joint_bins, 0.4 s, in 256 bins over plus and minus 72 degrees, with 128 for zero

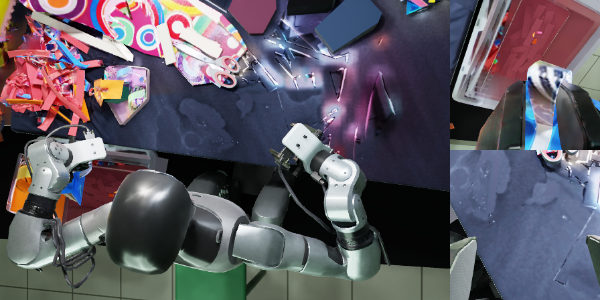R joints -3 -65 -37 -42 56 65 58, 197 -145 198, 31 72 -62, 85 -50 -17, 65. L joints 87 71 90 -39 -9 35 -86, 58 344 170, -18 11 -98, -87 -48 10, 16. Camera 181 -173 934, -4 21 -98, 16 -96 -21

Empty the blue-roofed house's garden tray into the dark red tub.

128 128 128 128 128 128 128 203 141 127 125 129 138 121 138 0
